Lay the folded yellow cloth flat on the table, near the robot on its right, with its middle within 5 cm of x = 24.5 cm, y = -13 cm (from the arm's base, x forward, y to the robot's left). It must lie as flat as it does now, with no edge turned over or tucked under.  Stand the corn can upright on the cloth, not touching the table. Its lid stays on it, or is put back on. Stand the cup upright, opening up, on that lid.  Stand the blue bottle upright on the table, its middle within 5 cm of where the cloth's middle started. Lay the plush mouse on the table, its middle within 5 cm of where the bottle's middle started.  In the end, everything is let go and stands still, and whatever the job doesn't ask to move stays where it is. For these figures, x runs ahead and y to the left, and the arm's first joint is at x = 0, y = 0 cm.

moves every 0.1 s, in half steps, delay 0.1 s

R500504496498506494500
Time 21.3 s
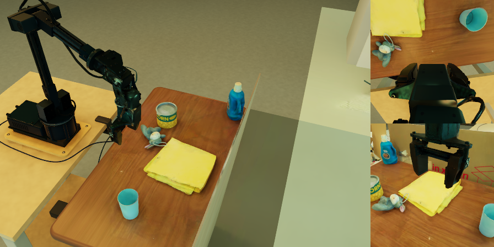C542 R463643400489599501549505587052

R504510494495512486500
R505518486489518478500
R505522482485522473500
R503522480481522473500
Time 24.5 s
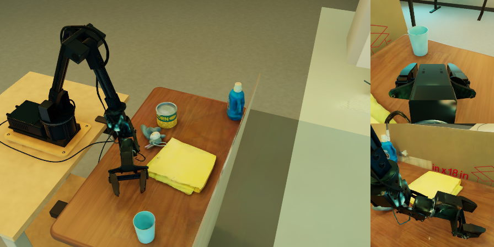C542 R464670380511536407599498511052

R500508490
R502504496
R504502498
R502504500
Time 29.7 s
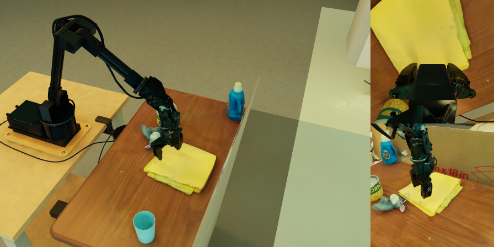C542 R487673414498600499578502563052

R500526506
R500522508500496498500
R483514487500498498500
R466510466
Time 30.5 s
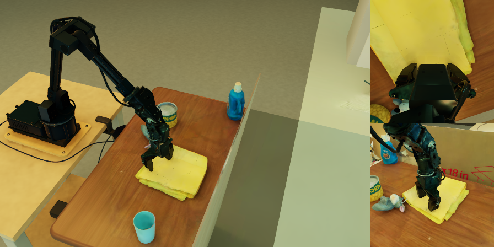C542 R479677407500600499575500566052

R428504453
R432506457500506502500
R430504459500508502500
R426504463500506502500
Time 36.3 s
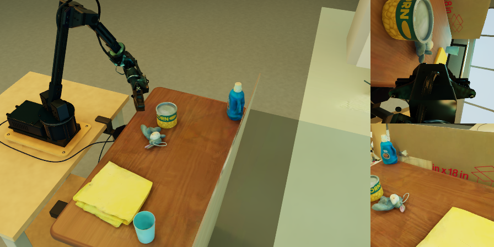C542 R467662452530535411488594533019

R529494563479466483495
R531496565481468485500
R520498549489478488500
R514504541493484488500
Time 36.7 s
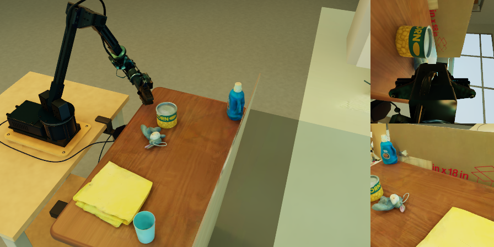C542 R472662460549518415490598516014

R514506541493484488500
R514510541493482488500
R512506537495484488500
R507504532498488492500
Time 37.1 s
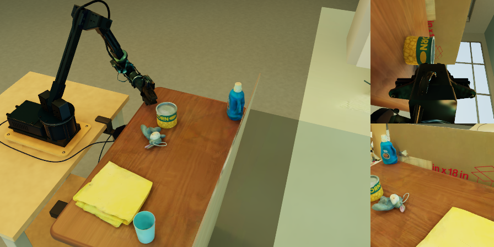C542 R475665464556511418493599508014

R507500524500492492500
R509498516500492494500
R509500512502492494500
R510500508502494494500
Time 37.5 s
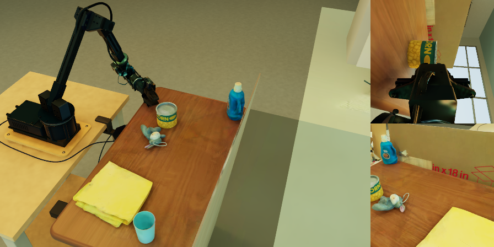C542 R476667466560508420495600506014

R508498510502496496500
R507496512
R505494514504496496500
R505494514504496496500
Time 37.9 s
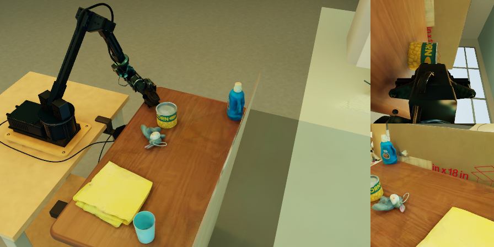C542 R476667465560507421495600505014

R505494516506496496500
R505494514504498496500
R505494512504498496500
R502496510
R500498506
R500498504
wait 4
R508496494
R517492485504498498500
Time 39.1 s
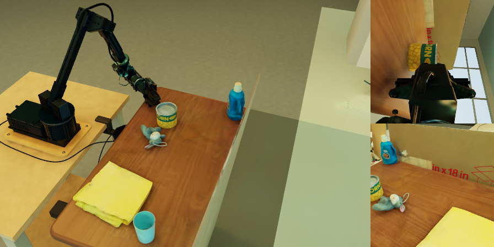C542 R477667466561507421496600505014

R515494483
R513498481
R509498484
R507500486
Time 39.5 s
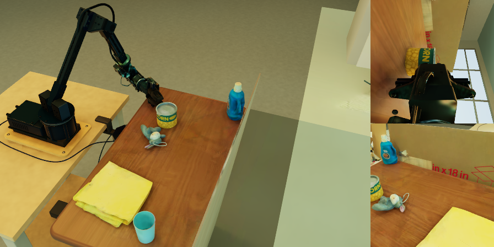C542 R479666465563506422498600506014

R506500490500502502495
R502500492500502502495
R502500492500502500494
R502500492500502500495
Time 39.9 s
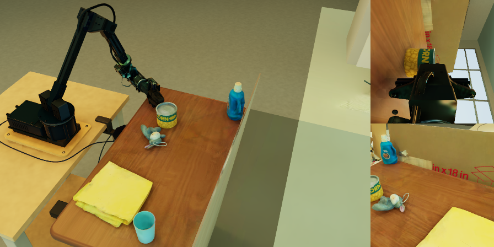C542 R480666464562506422498600506006

R502500492
R502502494
R500502494
R500502496
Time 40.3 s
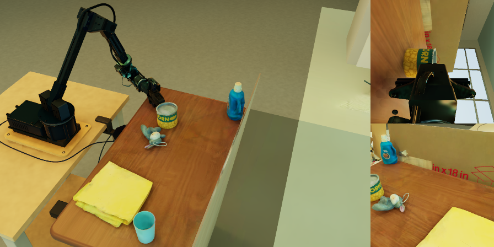C542 R480666464562506422498600506000

R500492498
R500482498498502502500
R498472498
R498468500
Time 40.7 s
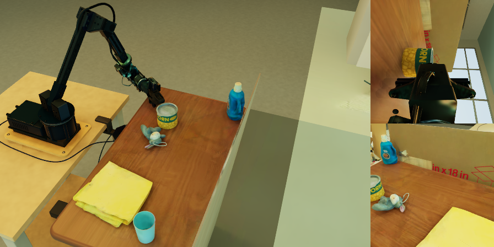C542 R480664463562507422497600506000

R498466504500498498500
R496466508
R496476506
R496486506
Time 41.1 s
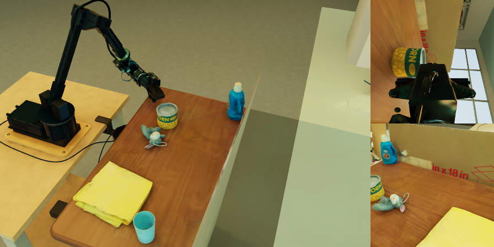C542 R480660463562508422496600507000

R496492504
R496494504
R496494504
R496492504
R498494504
R498498504
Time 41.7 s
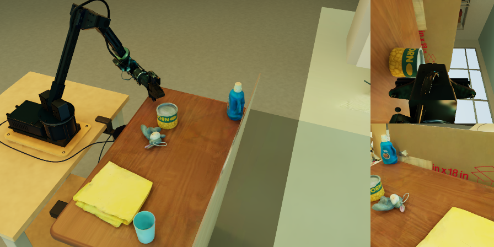C542 R480659463562507422497600507000

R498498504
hold
hold
hold
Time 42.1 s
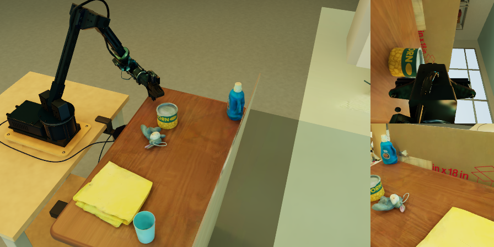C542 R480658464562507422497600506000

R487502515
R475504529500502500500
R479520525500502502513
R493534514502500502513
R496536502502504502509
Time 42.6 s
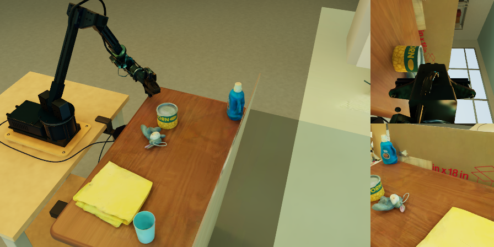C542 R477659467562506422498600506008

R498534500
R498528500
R498524500
R502520496
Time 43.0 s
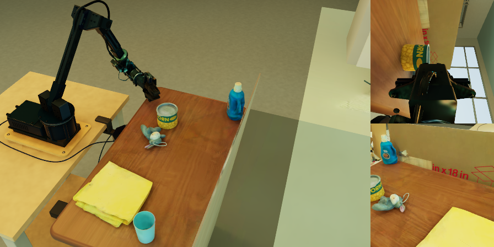C542 R476663467561506421498600506012

R506518492
R509516488
R509516486500500502500
R508514490
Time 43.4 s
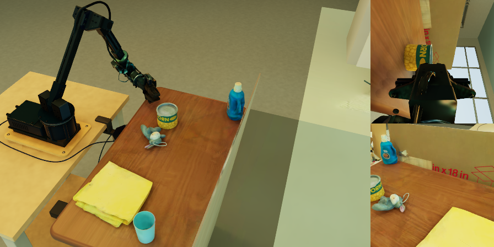C542 R476664467561506421498600506012

R506512492
R504510494
R506510496
R506510496
R506510496
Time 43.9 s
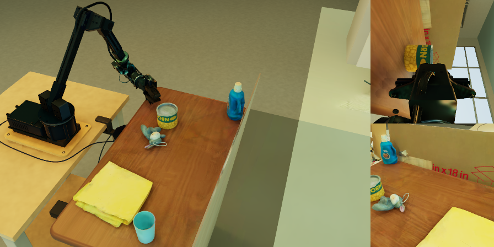C542 R477665467561506421498600506012

R504506496
R502504498
hold
hold
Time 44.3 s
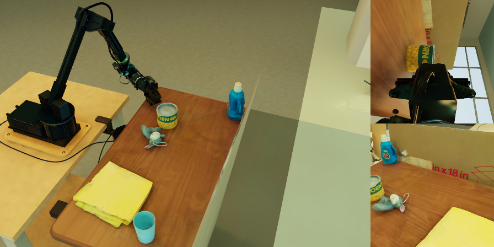C542 R477666466560507421497600506012

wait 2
R508496492
R513494483502500498500
R513496481
R511496483
R507498488
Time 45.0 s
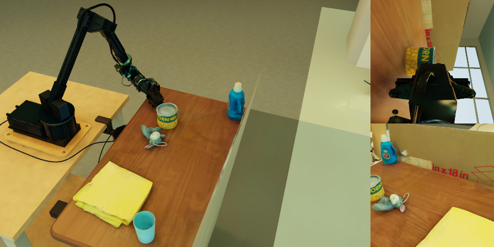C542 R480666464561507421498600507012

R504498492
R502498496500500500495
R500496498500500500495
R500496498500500500494
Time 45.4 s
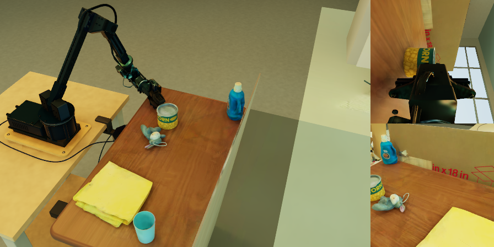C542 R481666462561507421497600506008

R500498498500500500495
hold
hold
hold
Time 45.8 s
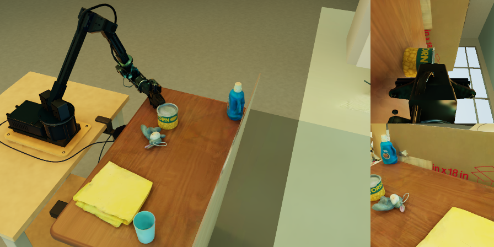C542 R481666462561506421498600506001

hold
R500490500498500502504
R500480498
R500472498
R500466500500502498500
R498464504
R498466504
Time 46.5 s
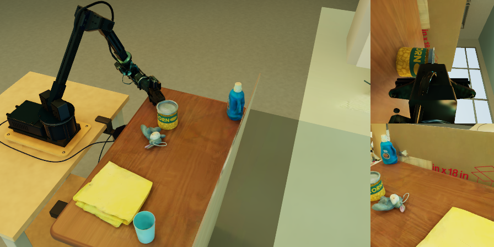C542 R481662462561507421496600506001

R496476502
R496486502
R496494502
R496494500
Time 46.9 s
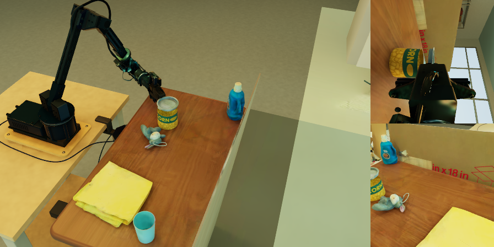C542 R481659462561508421497600507002

R496494502
R496494502
R498496500
R498496500
hold
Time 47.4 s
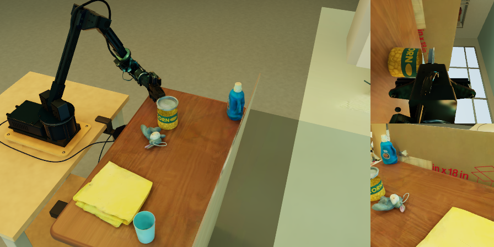C542 R481659462560506421497600506002

hold
hold
hold
R499494480
R498488460502504500500
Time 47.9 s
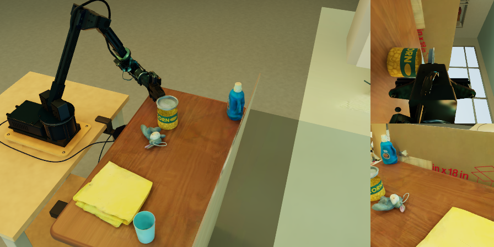C542 R480658462560506421497600505002

R493484442504508498500
R491486428504512498500
R491492428504512500500
R489494428504512500500
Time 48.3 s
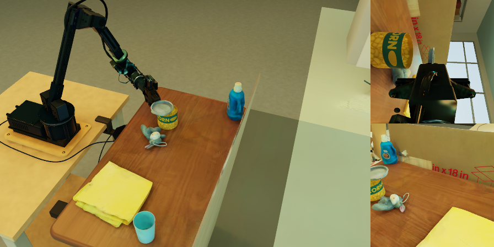C542 R478655451556505417497600504002

R487496427504512500500
R484496423504514500500
R494498450504510500500
R494500448504508500500
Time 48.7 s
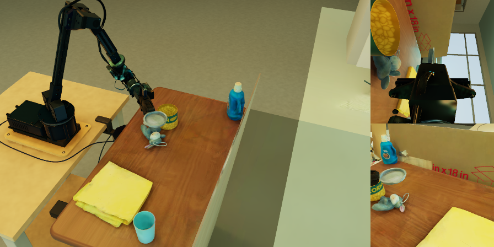C542 R475654438549506413497600505002

R491500438504508498500
R484500421502514500500
R490498418502514500500
R492500418504514500500
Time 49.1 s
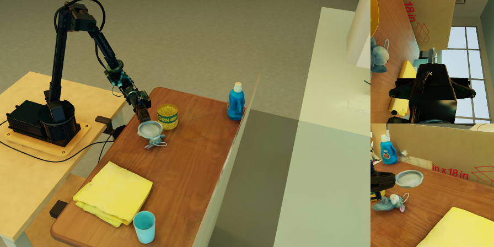C542 R473653426544505410497600505002

R494500416504514498500
R498500416504514498500
R502498416504516500500
R502498416502516500500
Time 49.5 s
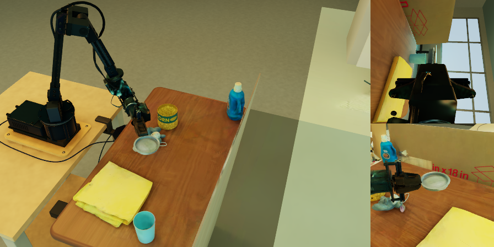C542 R473653411537506407498600505001

R506500416502516500500
R508502418502516500500
R508506416502516502500
R503508446502510502500
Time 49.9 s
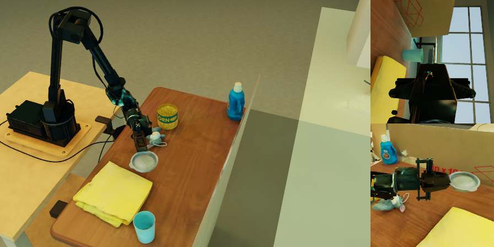C542 R474651397529505404500600505001

R503510446502510502500
R513510435502510502500
R512508419502516502500
R503508446504512502500
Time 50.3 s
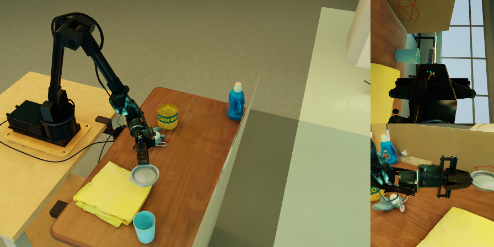C542 R476651386522505402500600505001

R505512446504508502500
R511516439502508502500
R507518432502510502500
R503518446502508502500
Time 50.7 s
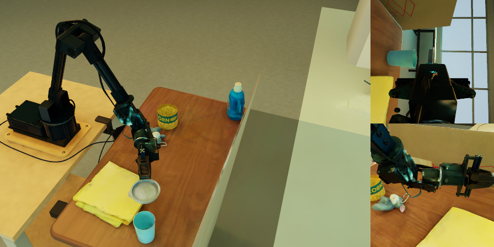C542 R478651375515505401501600505001

R500526462502506502500
R501532474
R499534480502502500500
R499530482502504498500
